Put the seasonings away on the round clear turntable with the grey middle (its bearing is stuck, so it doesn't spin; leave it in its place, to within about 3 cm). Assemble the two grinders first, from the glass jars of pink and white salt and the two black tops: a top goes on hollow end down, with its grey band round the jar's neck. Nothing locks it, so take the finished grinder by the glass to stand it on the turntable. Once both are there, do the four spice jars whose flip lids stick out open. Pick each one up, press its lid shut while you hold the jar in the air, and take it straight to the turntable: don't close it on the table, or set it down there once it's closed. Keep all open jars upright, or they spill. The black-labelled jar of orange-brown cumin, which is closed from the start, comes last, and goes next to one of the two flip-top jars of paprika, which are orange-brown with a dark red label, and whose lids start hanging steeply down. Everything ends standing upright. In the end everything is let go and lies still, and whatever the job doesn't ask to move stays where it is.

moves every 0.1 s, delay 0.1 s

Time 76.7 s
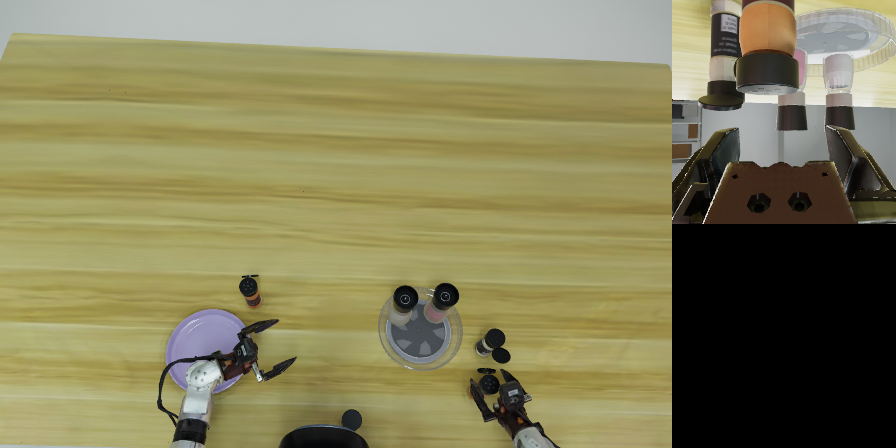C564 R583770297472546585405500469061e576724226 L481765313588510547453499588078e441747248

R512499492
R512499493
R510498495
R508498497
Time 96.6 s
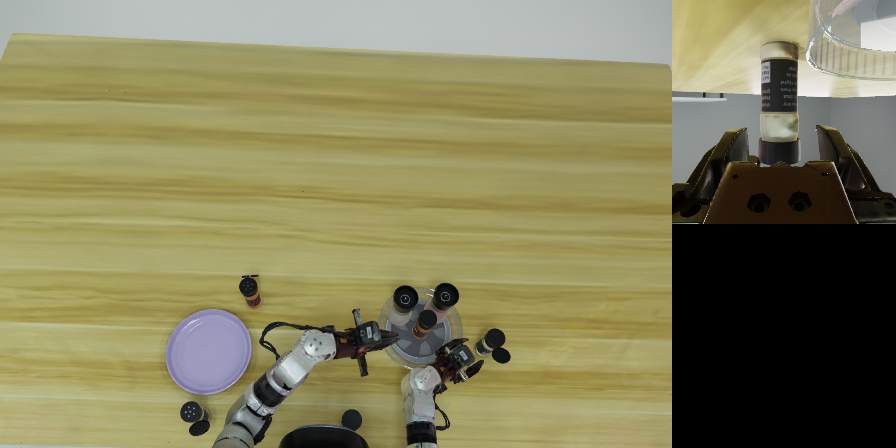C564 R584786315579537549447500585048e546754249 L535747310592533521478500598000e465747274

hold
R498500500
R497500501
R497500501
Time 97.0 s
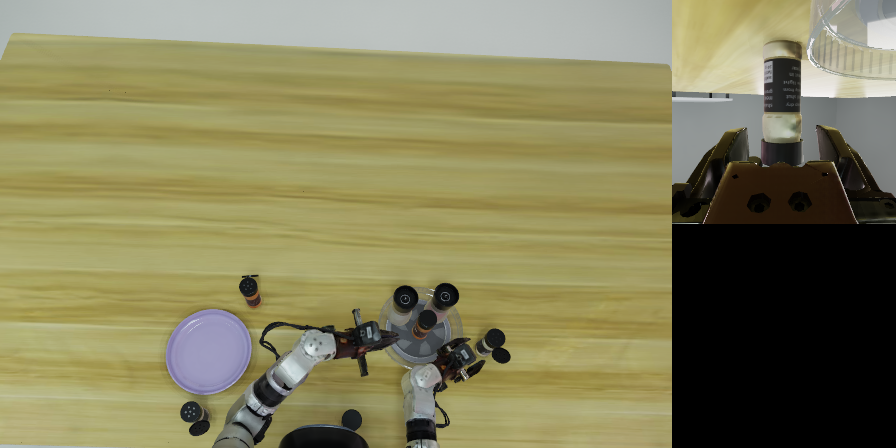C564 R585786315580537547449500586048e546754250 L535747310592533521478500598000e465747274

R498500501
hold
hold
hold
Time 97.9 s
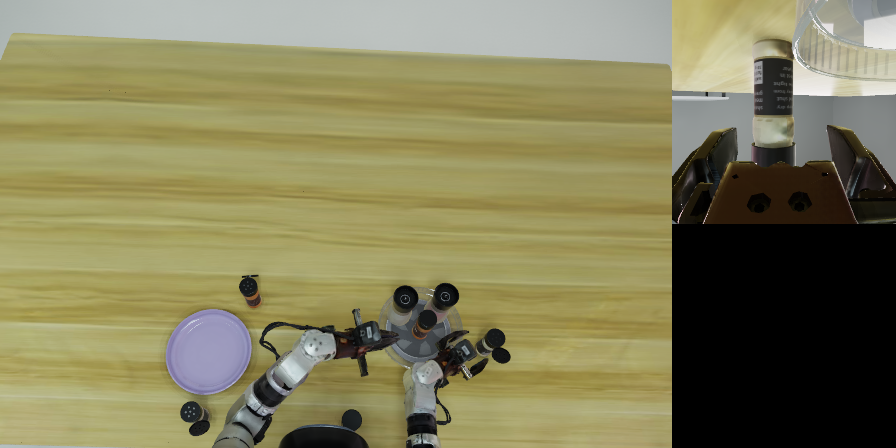C564 R586787318580536549448501585065e546754253 L535747310592533521478500598000e465747274

R514509503
R515509504
R514508502
R510506500
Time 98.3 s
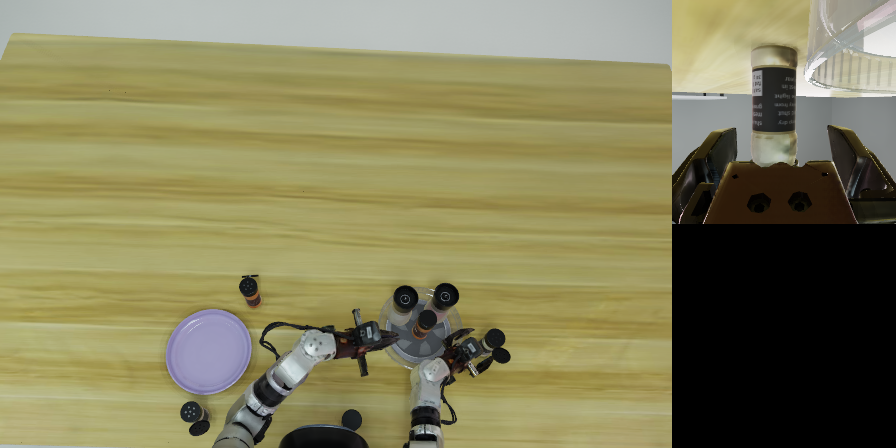C564 R590790320579536549447501585065e547752257 L535747310592533521478500598000e465747274

R508504500
R508504501
R509504502
R510505502
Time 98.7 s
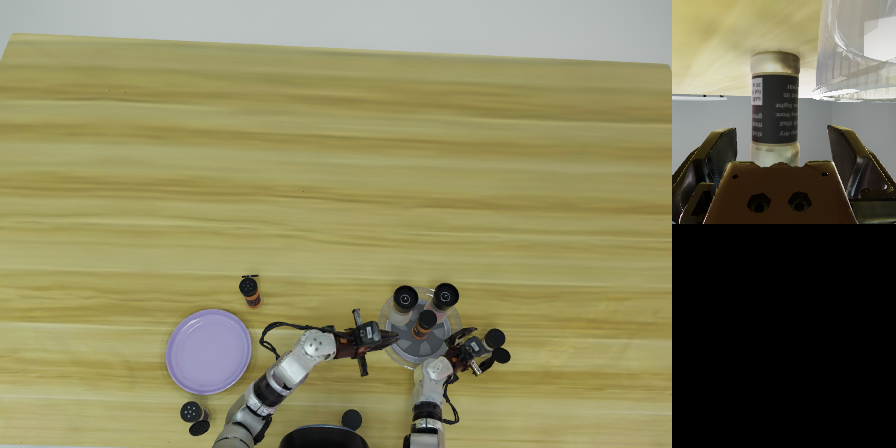C564 R592791321579536549447501585065e547751260 L535747310592533521478500598000e465747274

R510505501
R508503499
R506502497
R504500499
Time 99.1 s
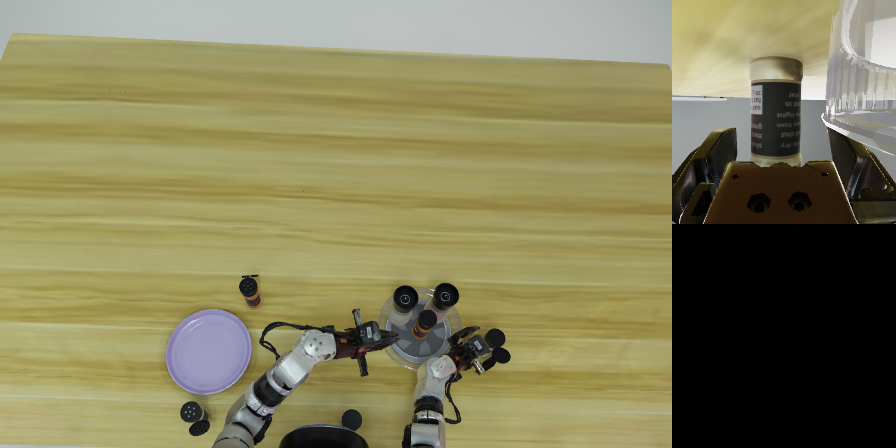C564 R594793322579536549447501585065e547750264 L535747310592533521478500598000e465747274

R504500499
R503500499
R503499499
R502499500
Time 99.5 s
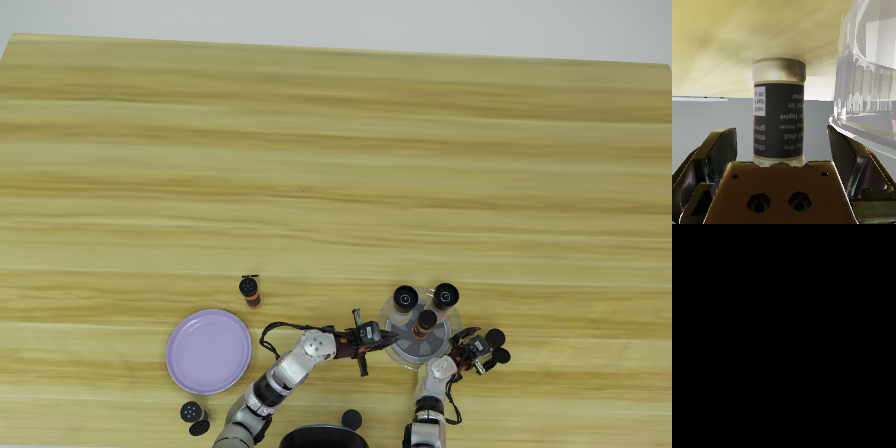C564 R594793321580536548448501585065e547750264 L535747310592533521478500598000e465747274

hold
hold
hold
hold
R500500500500500500460 L500500500500501500500
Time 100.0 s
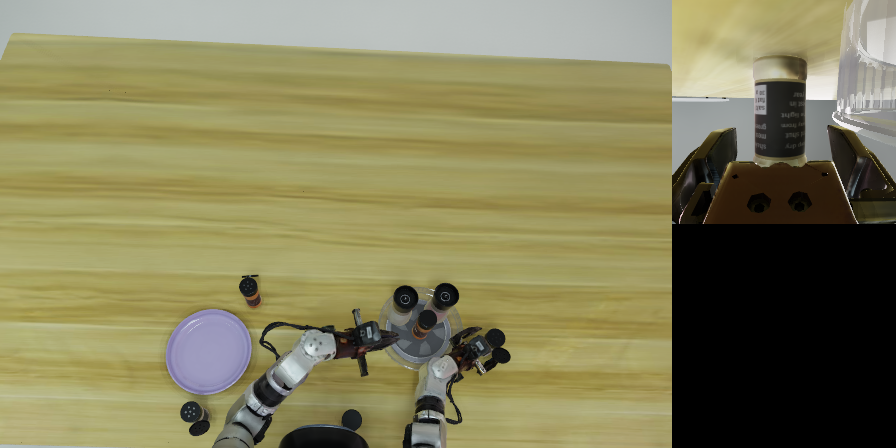C564 R595793321580536548448501585065e547750264 L535747310592533521478500598000e465747274

R500500500500500500460 L500500500500503500500
R500500500500500500460 L500501501500504500500
R500500500500500500464 L500501501500504500500
R500500500500500500464 L500500501500504500500
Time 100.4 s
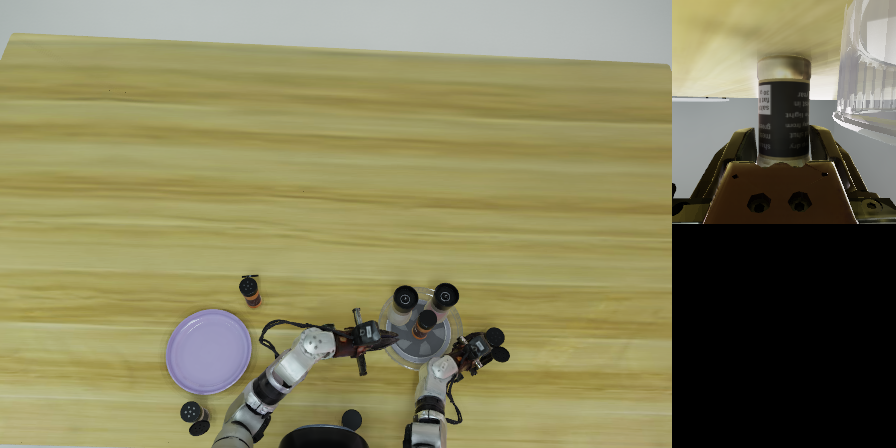C564 R595792321580536548448501585037e547750264 L535747310592533518481500598000e465746274

R500500500500500500464 L500500501500505500500
R499492501500493500490 L500500501500505500500
R498484501500485500490 L500500501500505500500
R494476505501478501490 L500500500501504500500
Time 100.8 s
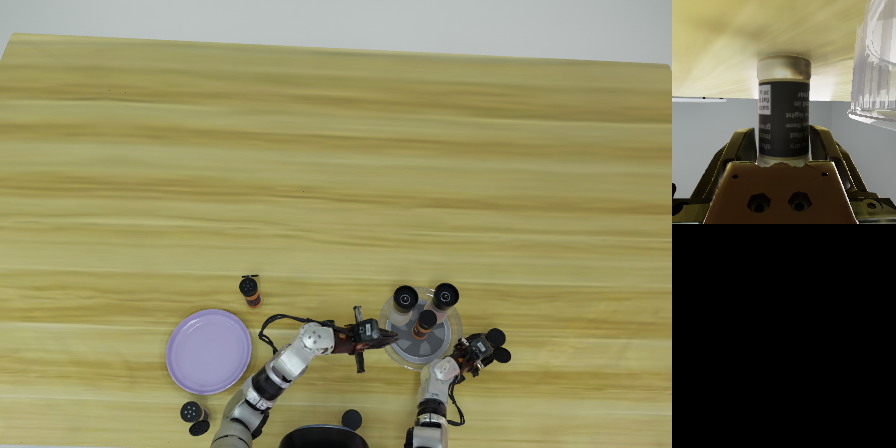C564 R596792320578537551445502584037e549750261 L535748310593534513486500599000e464745276

R489472511502476501490 L500500500501504500500
R483476508502476501490 L500500500500505500500
R479482503501477501490 L500500500500505500500
R477485499501477501490 L500501499500505500500
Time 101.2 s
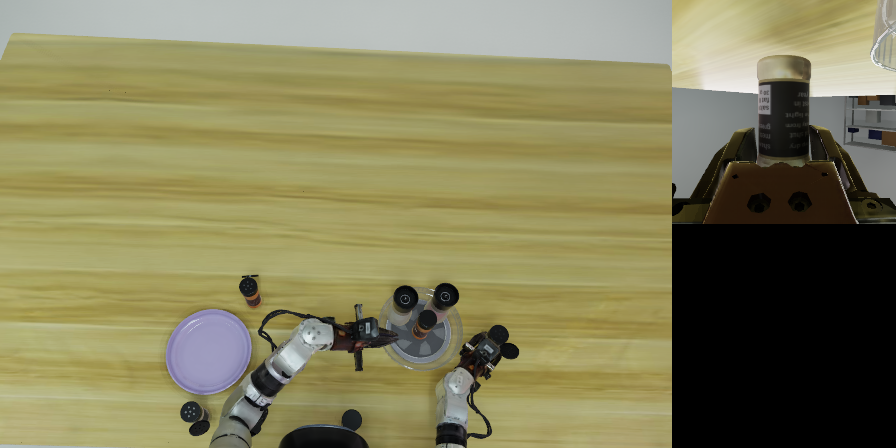C564 R592784321559537572422502563037e557750246 L535748310594533508492500600000e463744277

R477485497501477501490 L499501499501505501500
R477486495501478501490 L499500500501505501500
R477486495501478501490 L500500500500505500500
R478487493501478501490 L500500500500505500500
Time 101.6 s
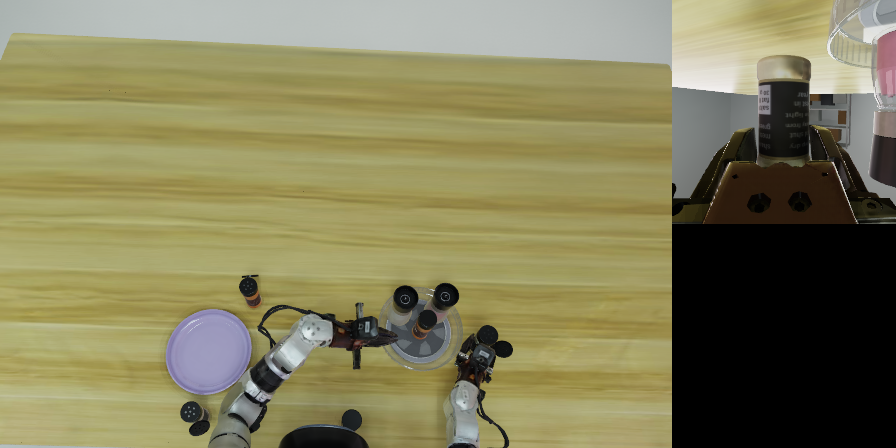C564 R584780319537537585408501539037e562747237 L535748310594534503497500600000e463743278

R479488492501478501490 L500500500500505500500
R479489491501479501490 L499499499501505500500
R479488492502479501490 L499500499500504500500
R480488491502479501490 L499499500500504500500
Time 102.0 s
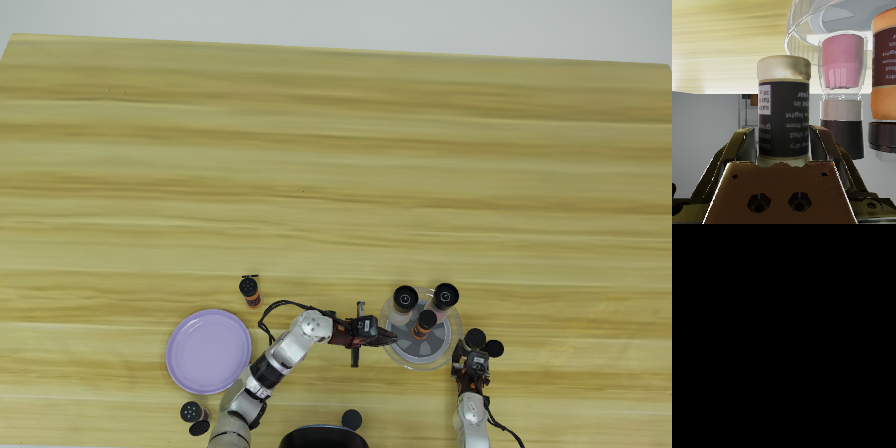C564 R577777317515538591401501515037e565743233 L535749310594534498502500600000e463742279

R480488491502479501490 L500499500500505500500
R481489490502479501490 L499499500501505500500
R481488490502479501490 L499500500501505500500
R482489489501480500490 L499499500501505500500
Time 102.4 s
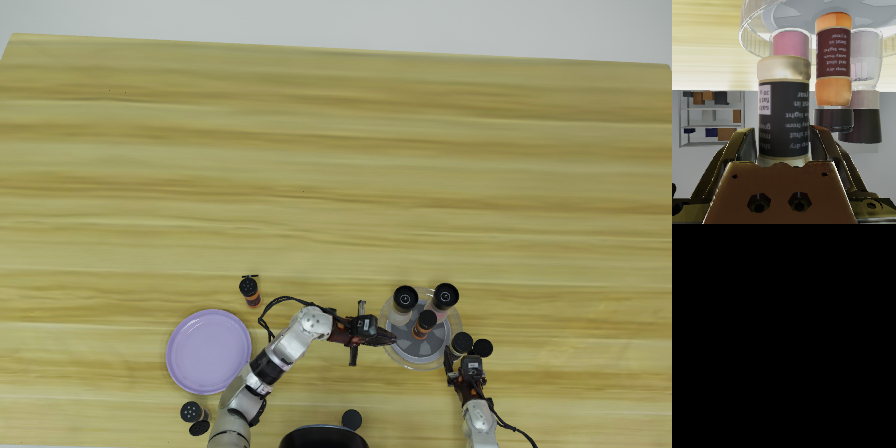C564 R569774314488538592401500488037e568739230 L534749310594534493507500600000e463741280

R484490489501480500490 L499499500500505500500
R483489489501480500490 L499499500500504500500
R483490489501480500490 L498499500500504500500
R483491488501480500490 L498499500501504500500
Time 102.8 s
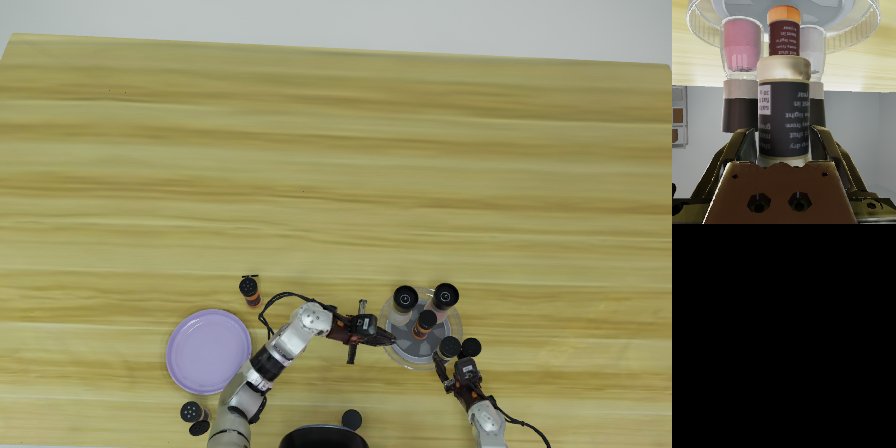C564 R560771310461537584409500459037e571735230 L534750309593534487513500599000e463740281

R483492488501479500490 L498499500501505500500
R483491488501479500490 L499498500501505500500
R483492489501479499490 L499498501500505500500
R483492488501479499490 L499499500500504500500
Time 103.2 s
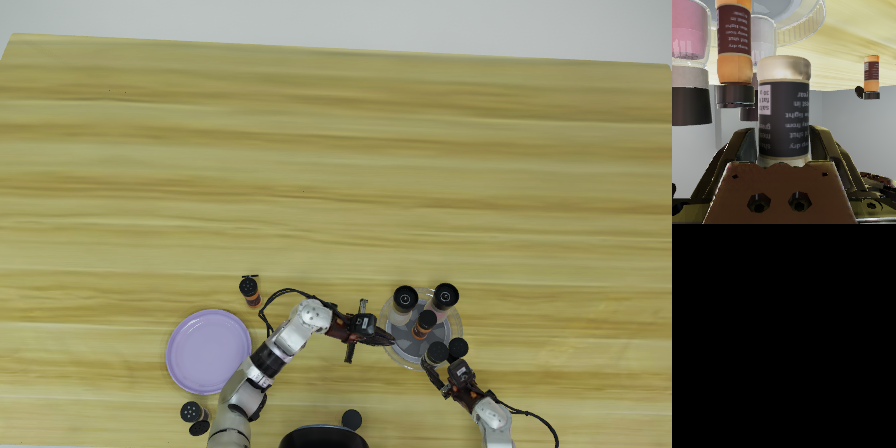C564 R553769307442536573421499438037e573734232 L533750309592535483518499598000e463739282

R484493488501479499490 L499499500500504500500
R484493488500479500490 L499498499501505500500
R484493488500480500490 L499497500501505500500
R484493488500480499490 L499498500500505500500
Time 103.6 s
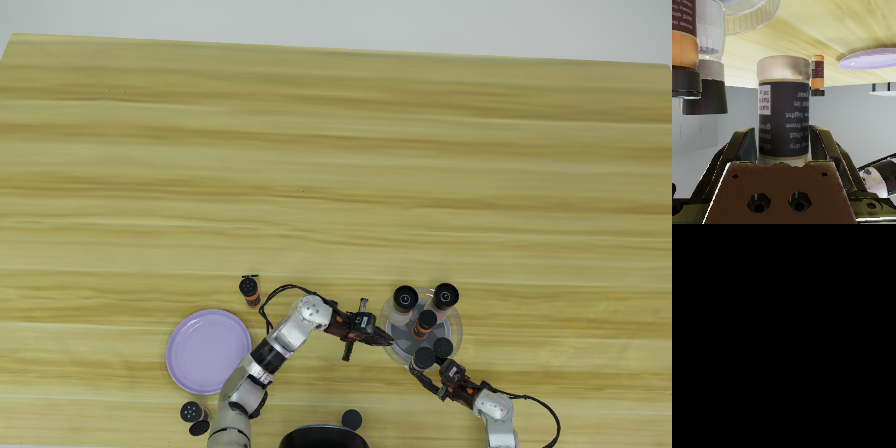C564 R546766303424536555441499419037e574733236 L533750309591535478523500597000e463738283

R484494488500479499490 L499498500500505500500
R484494488500479499490 L499498500500506499500
R485495489500481499490 L499498500501506499500
R491497491500487499490 L500497500500504499500
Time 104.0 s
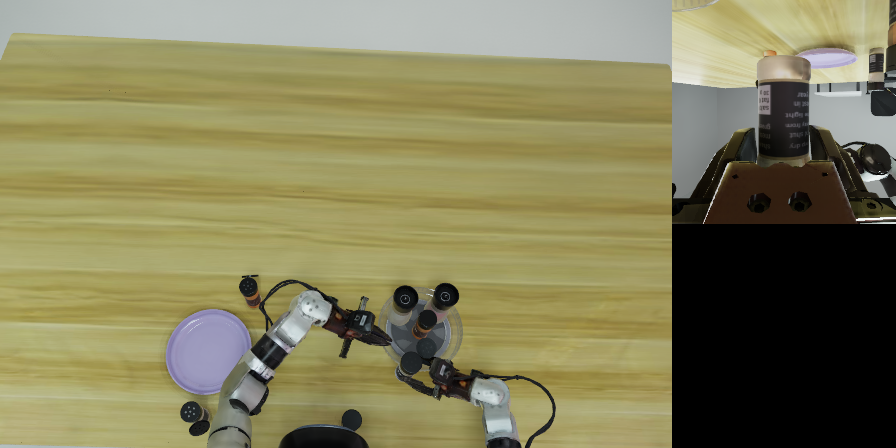C564 R539764299413536533465499406037e575733241 L532750309589536473529500596000e464737285

R493497493500493500490 L500497500500504500500
R494497495500497500490 L500497499500504500500
R493495496501498500490 L500497500501504500500
R495496496501498499490 L500497500501503499500
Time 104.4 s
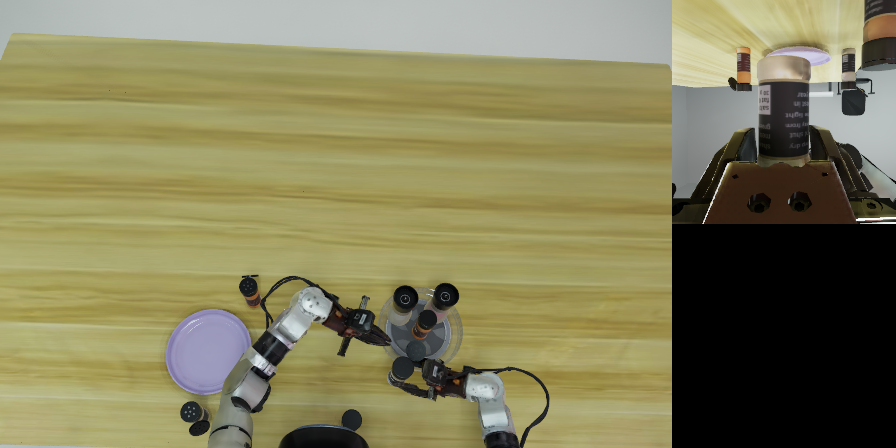C564 R535763296409536523475499403037e575733243 L531751308588536469533500594000e465735286

R496497497 L500497500501503499500
R495497497500499500490 L500497500500503499500e499492505
R495497497500499500490 L501497500500503500500e499491506
R497497498
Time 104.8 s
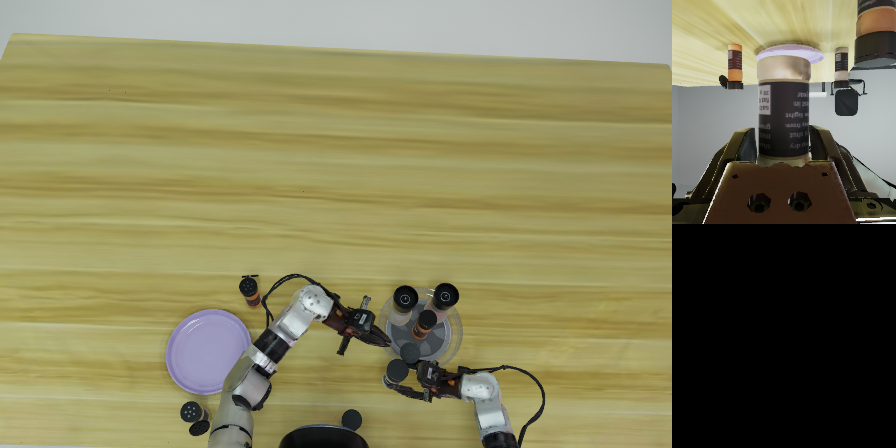C564 R532762295409536520479499402037e575732242 L531750308587536465537500593000e465734286

R500498500
R502499500 L499499502
R503499501 L499499503
R503499501 L499499502
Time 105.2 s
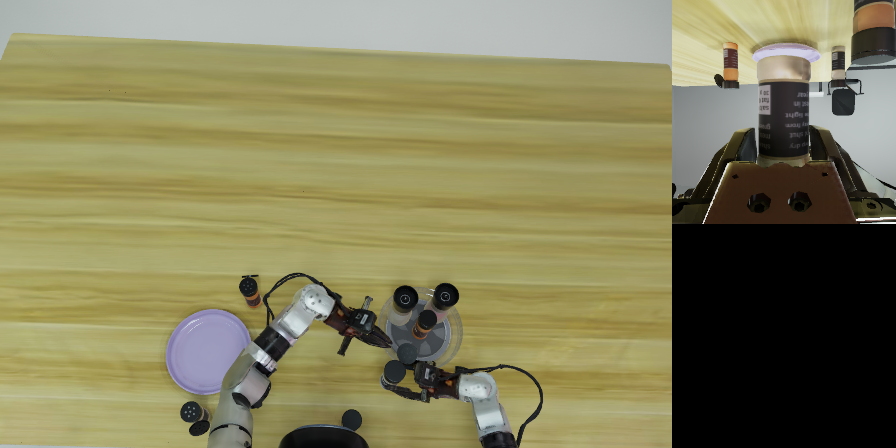C564 R531761295409536519480499402037e576732242 L532750307586536464538500592000e465733287

R503499501
R502499501
R501498501
R501499501
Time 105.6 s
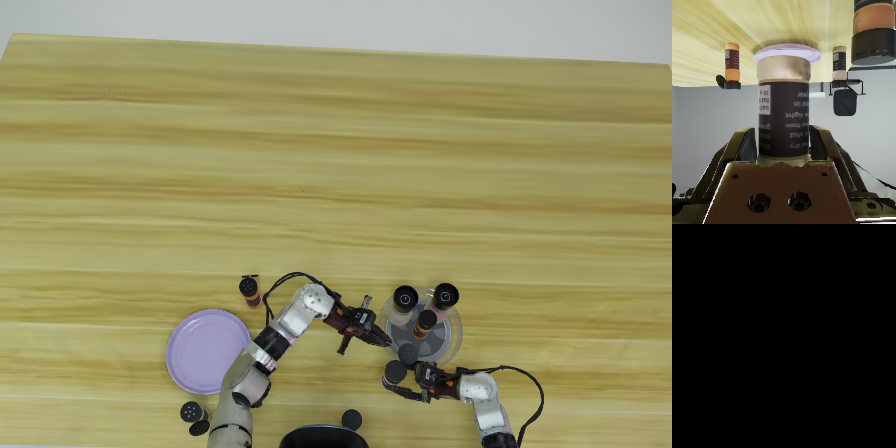C564 R531761295409536520479499402037e576732242 L531750308586536464538500592000e465733287

hold
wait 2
L511503495
L522506490501500499500
L526507489
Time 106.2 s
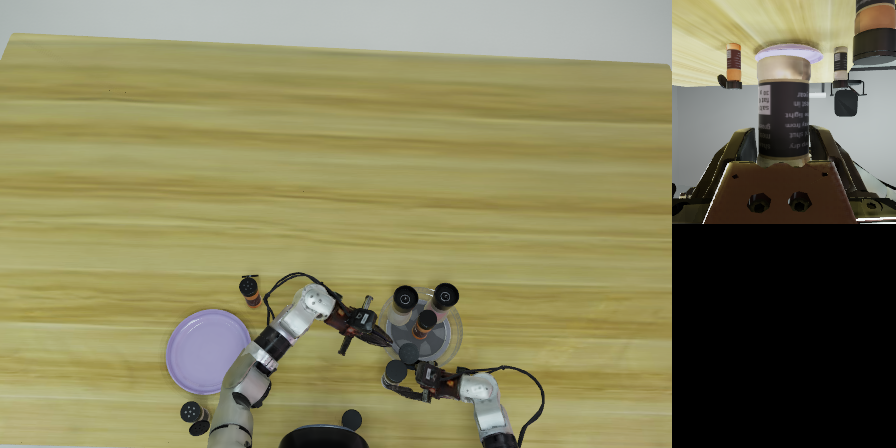C564 R532761295409537520478499402037e576732242 L535750307587535465538499592000e467733287

L525508490
L518499496
L513490500
L506481500
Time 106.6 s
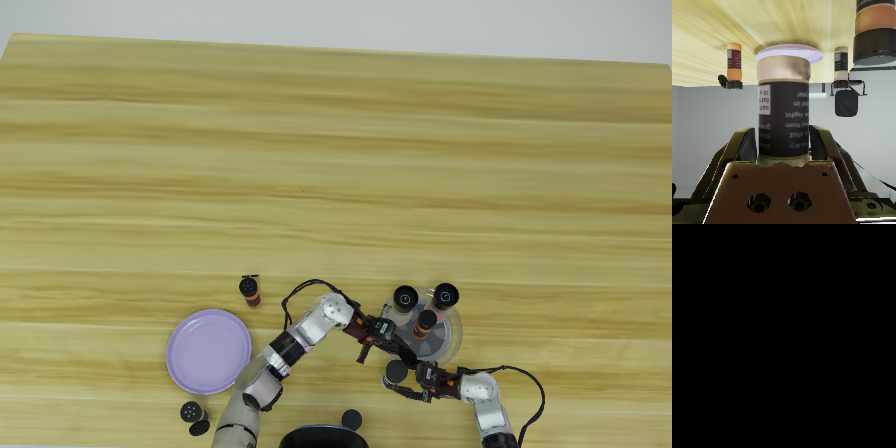C564 R532761295409537520478500402037e576732242 L541750304586536465538498592000e471733287

L501475497
L496474489
L491477486
L488485480
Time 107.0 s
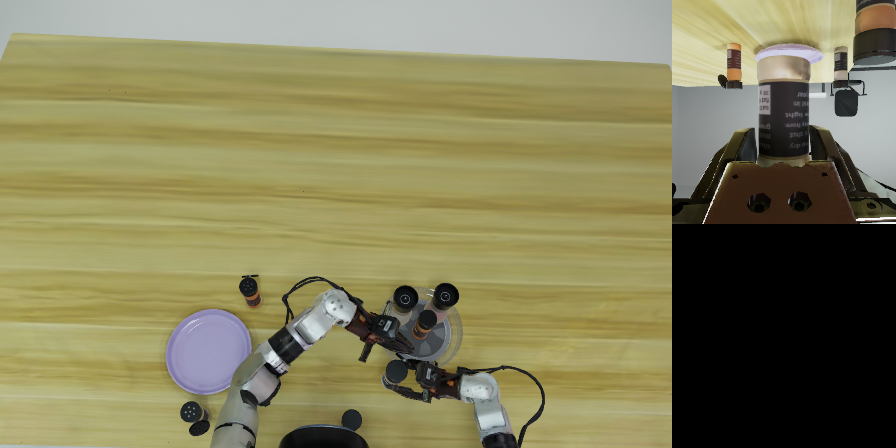C564 R532761295409536520478500402037e576732242 L540742302586537465538498592000e468732288

L486492477
L489499480
L493503484
L496508490
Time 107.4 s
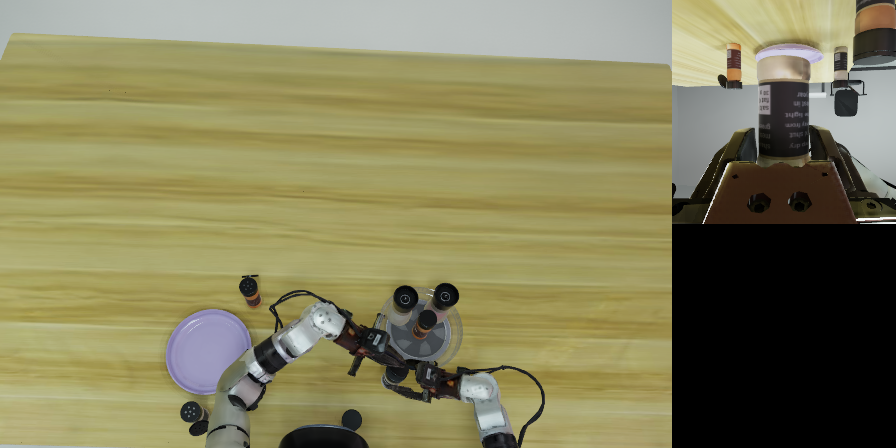C564 R532761295409536520478499402037e576732242 L536741296586536464539499592000e463735286

L497513493
L499513496
L500511499
L500507501
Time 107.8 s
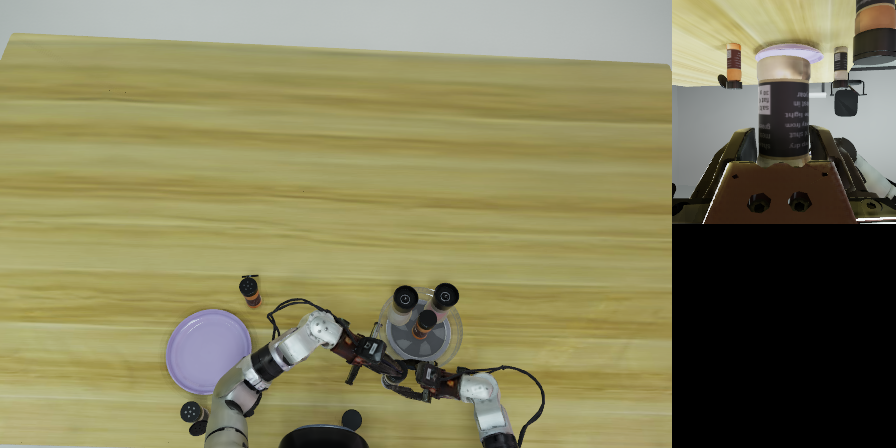C564 R532761295409536520478499402037e576732242 L535744293586535463539499592000e461737284

L500505502
L496495504
L492485505
L489483507
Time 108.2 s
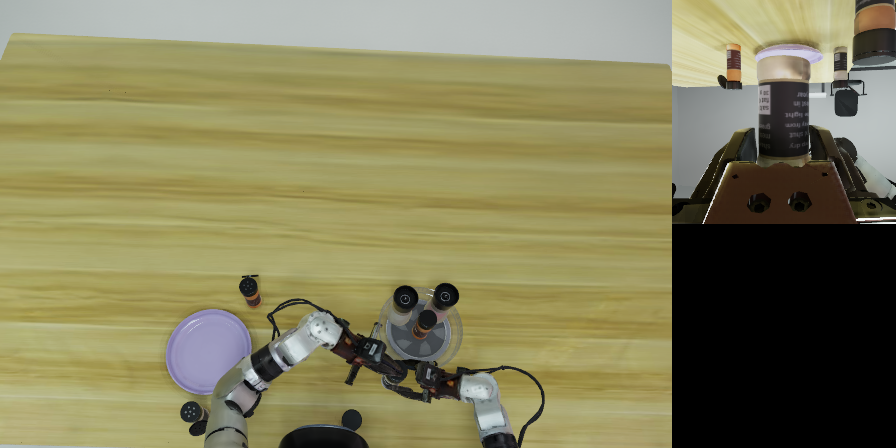C564 R532761295409537520478499402037e576732242 L534743294586537465539498592000e460737284

L490486505
L491492505
L492494505
L492494505
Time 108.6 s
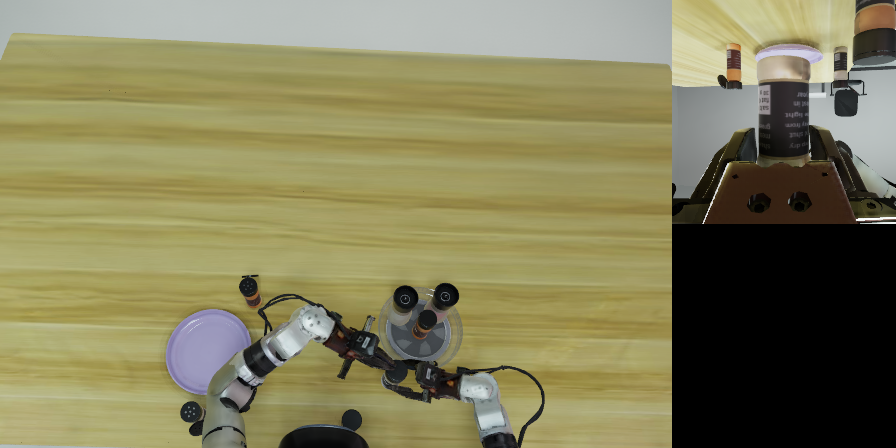C564 R532761295409536520478499402037e576732242 L531739295586536464539499592000e458735285

L493494505
L493494505
L494495504
L496497504
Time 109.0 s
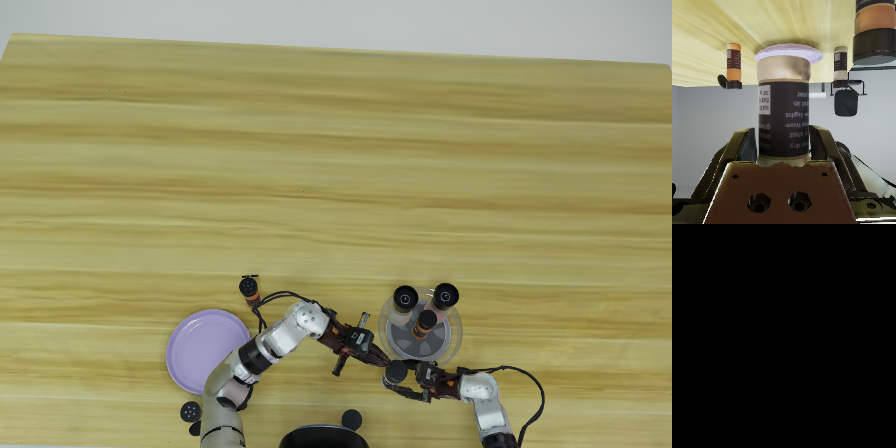C564 R532761295409536520478499402037e576732242 L529738296586536464539499592000e457734285

L498498503
L499498502
L499498503
L499499503
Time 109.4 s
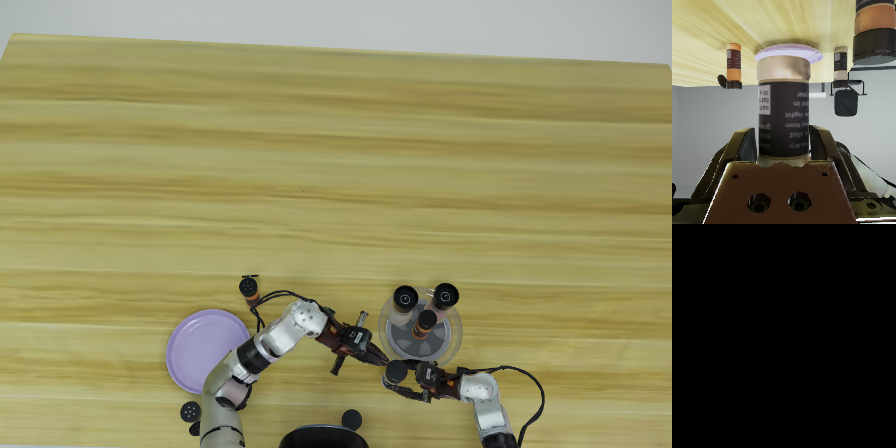C564 R532761295409536520478499402037e576732242 L528738296586536464539499592000e457734285

L500499502
hold
hold
hold
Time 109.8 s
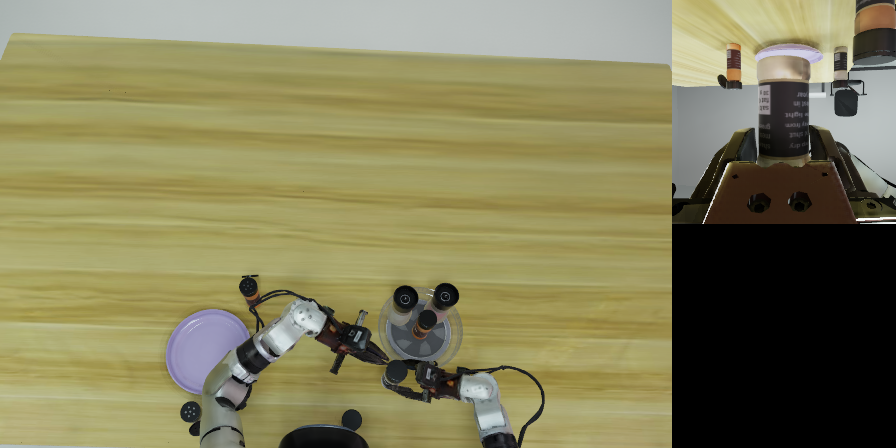C564 R532761295409536520478499402037e576732241 L528737297587535465538499592000e456734285

hold
R500505498500504500490 L486505504499494500540
R500510496500508500490 L473510508500489500540
R500511495500508500490 L473508507500490499540
R501509498501508499490 L473505506501490498535
R502509500501508499490 L470506507501489498522
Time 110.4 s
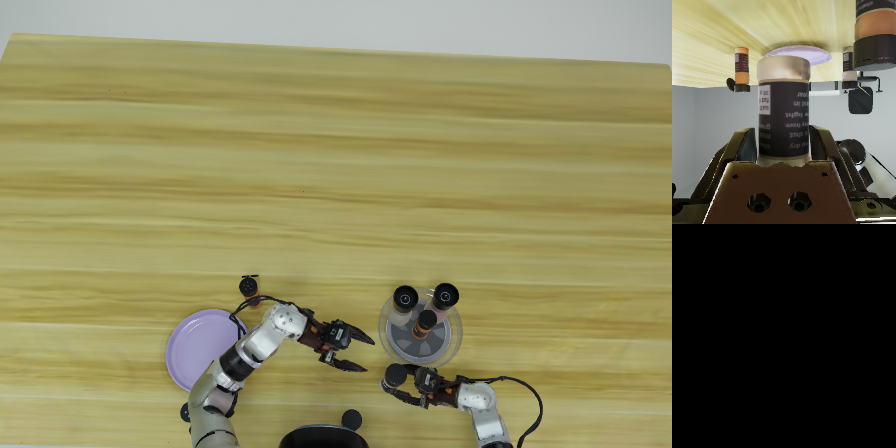C564 R532764294411535528469498405037e575733238 L519741300590535476526500597056e449736279

R501511500501509499490 L464509508501487499509
R501508500501506498490 L477503505502492499500
R501507501500506498490 L476504504502491498500
R501507503500507498490 L471506505502489498500
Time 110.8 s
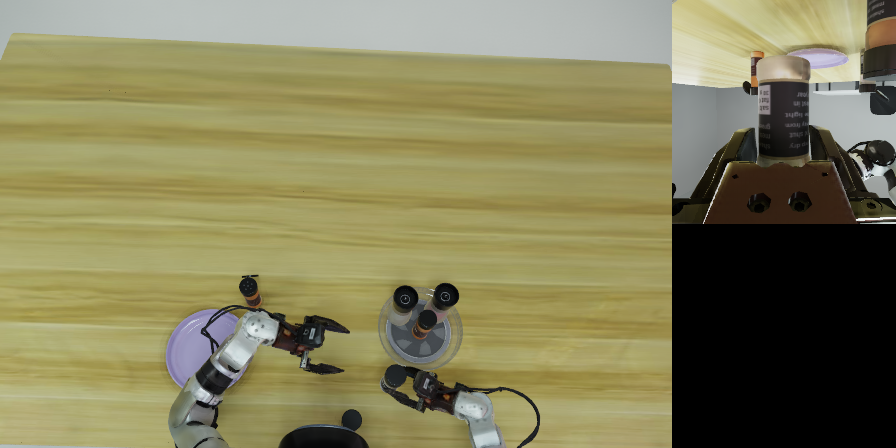C564 R532766294414535537460500408037e574734235 L509744303593535489512500599065e441738272

R502510504499509499490 L463510506501486499500
R501508502499506499490 L476503505502492499500
R502507506499507499490 L476504504502492499500
R502507510499509498490 L470507504501489499500
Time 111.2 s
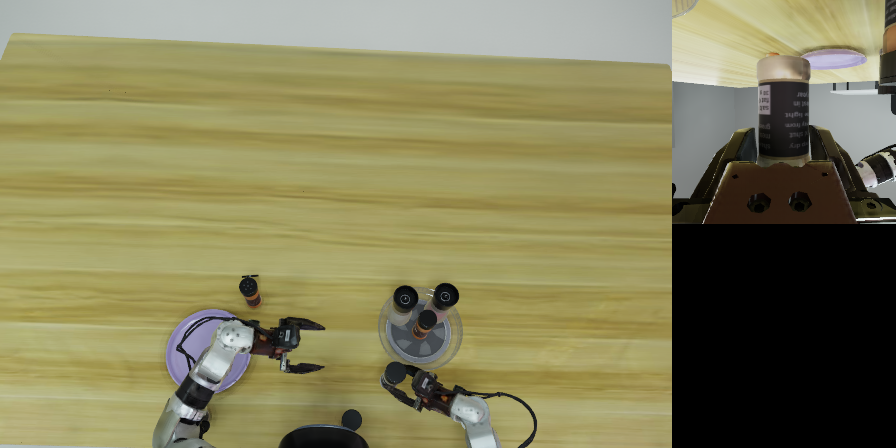C564 R532768296417535544453500412037e573735234 L499747305594535501500499600065e436739265

R502508513499511499490 L460512504500486500500
R501506508499507499490 L473505504501490499500
R501506509499508499490 L473504503501490499500
R501507512499510498490 L468507501501489499500
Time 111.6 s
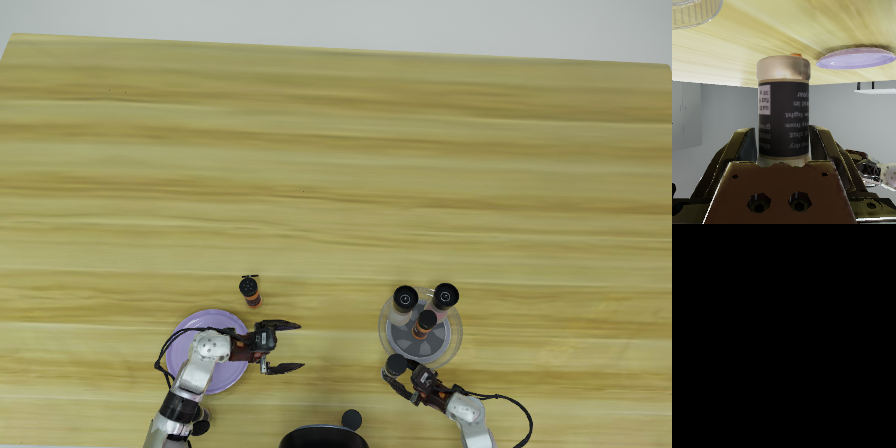C564 R533769301424535555442499419037e571737234 L487750307593534515485499599065e432738256

R500507515499512499490 L460511500500486500500
R500506509499508499490 L473506501501491500500
R500506509499508499490 L472505499501491500500
R501506512499510498490 L467508496501489500500
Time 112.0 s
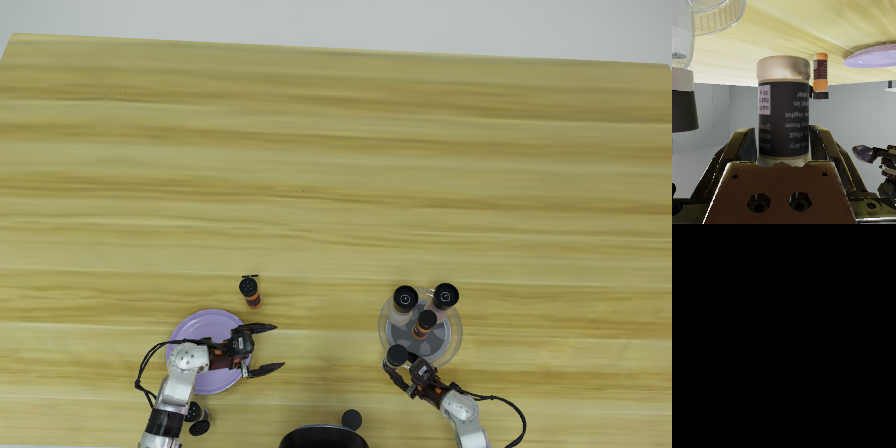C564 R534770306431534563432498427037e570739234 L477753307590534527472499596065e431738249

R500506515499512498490 L459511494500486500500
R500505509499508498490 L472505497501490500500
R500506509499508499490 L473504494501490500500
R500506511499510499490 L469507489500489500500
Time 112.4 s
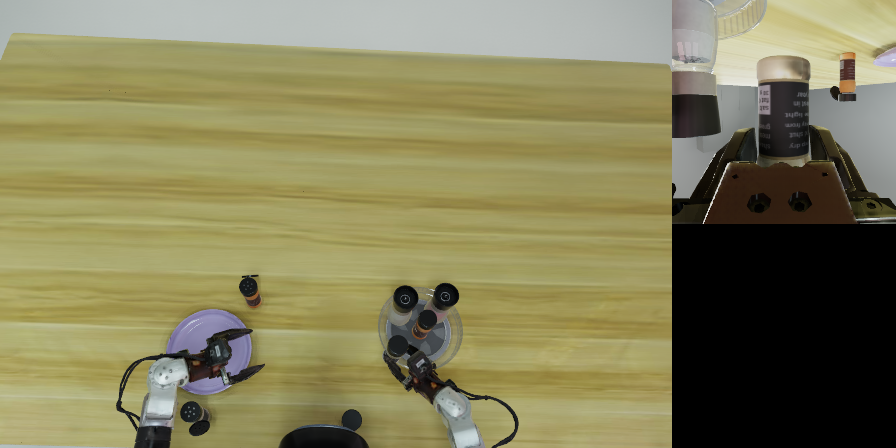C564 R535772311441535572422498437037e568741235 L465756306585533540458498591065e430737242

R500507515500512499490 L461510486500486499500
R500506509499507498490 L473505491500490499500
R500506509499507498490 L474504488500490500500
R501508511499510498490 L471505482500489500500
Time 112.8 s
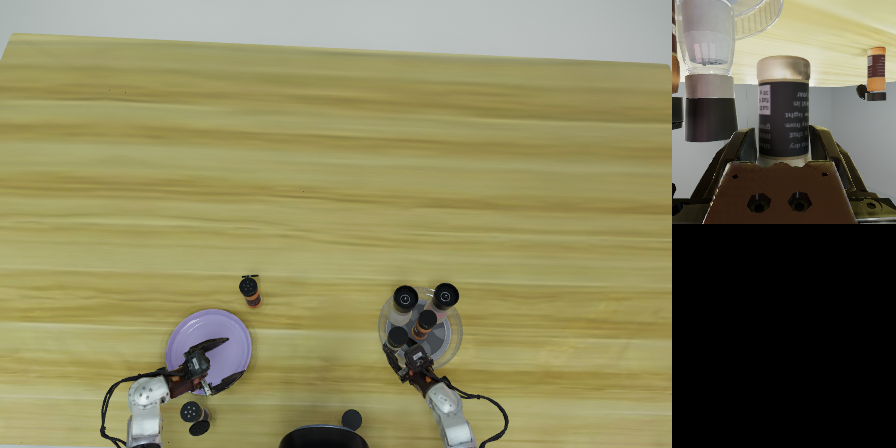C564 R535772316449535579416498446037e566744236 L456759303580533551447499585065e431737236

R501508515500512498490 L465507477500486500500
R500508509499508498490 L476504485500490500500
R501509508499508498490 L478503482500490500500
R500510510499510498490 L476504475500488500500
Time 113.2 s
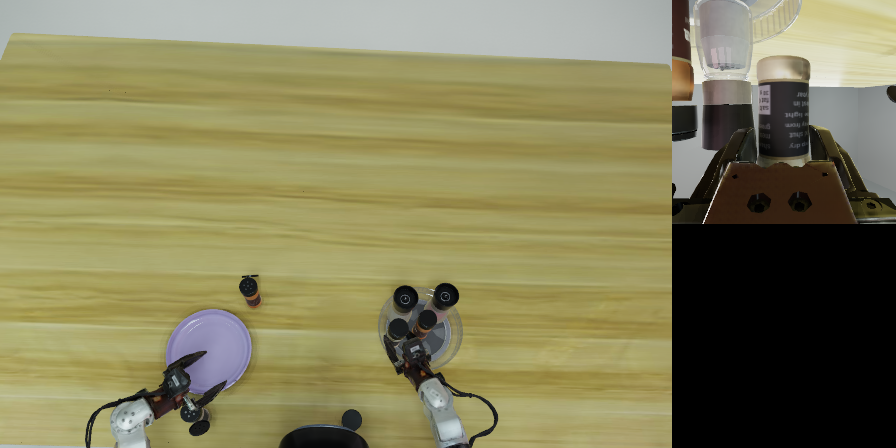C564 R536774321460535585409498458037e563746238 L446761297572533561435498576065e433736229

R500511514499512498490 L471505467500486500500
R500509508499508498490 L480501478500491500500
R500512507499507498490 L482502477500490500500
R500514508499507498490 L481505470499488500500
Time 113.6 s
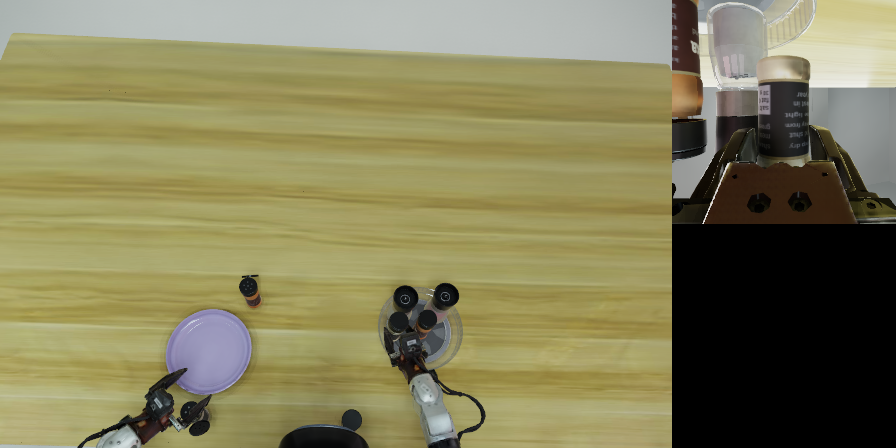C564 R537777325471536589405497470037e559749241 L438762290563531571426498567065e436735222

R499516511500509498490 L477507462499486500500
R499511507500505498490 L484503474499491501500
R497513503 L486507473499490501500e507491486
R497514501 L487511469498489500500e509492486
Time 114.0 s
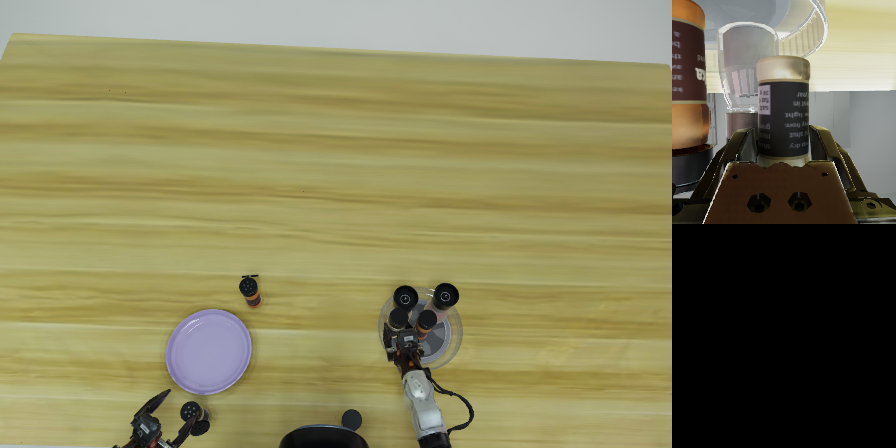C564 R538781328480537591402497480037e555751243 L432764281553531579417498556065e440734216

R496516500 L487514466498487499500
R495514499 L490512471498490499500
R494511499 L493511475498492500500
R494508500 L494511478498493501500
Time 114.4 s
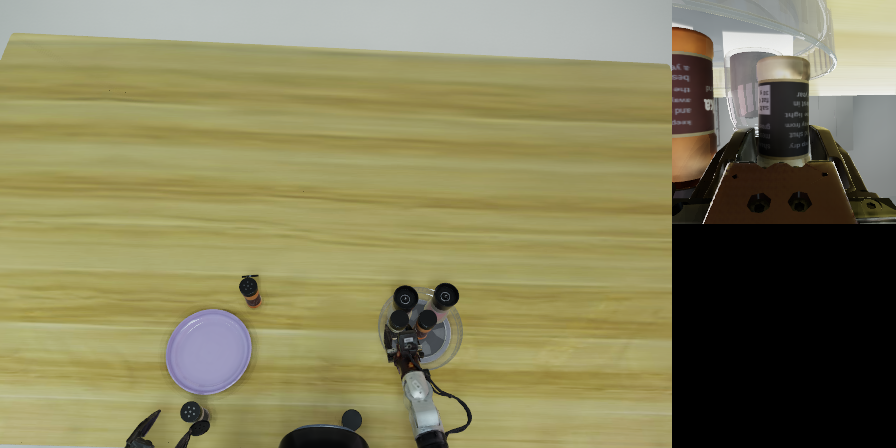C564 R539787329482537591402497481037e553752245 L428767273542530585411499545065e444734213

R493505500 L496511480497494501500
R493504499 L497509482497495501500
R493504499 L498508484497496500500
R493503499 L499508485497497500500e499493495
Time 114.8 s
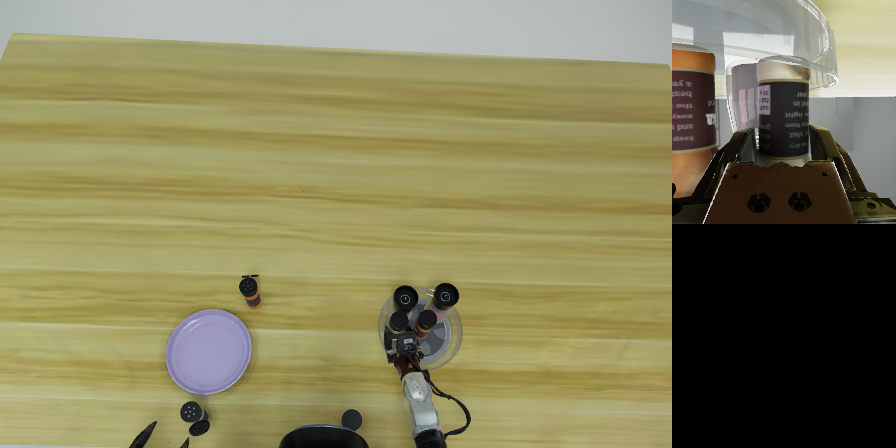C564 R539789329482537591402498481037e552752245 L427770268536529589407499538065e446735212

R492503500 L499507485497497500500e498493496
R492503500 L500508485497497499500
R492503500 L499507486497496499500
R493501499 L500506488497498499500
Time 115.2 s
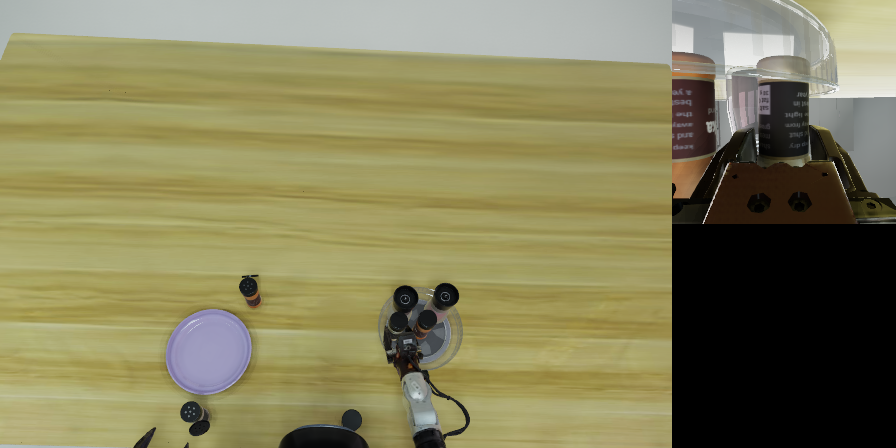C564 R539790329482537591402498481037e552753246 L427772266533530590407498536065e446734212

R492500499 L501503491
R492499499501497499490 L501502492
R492500499501498499490 L501502492497499500500
R494499499 L501502492497499500500
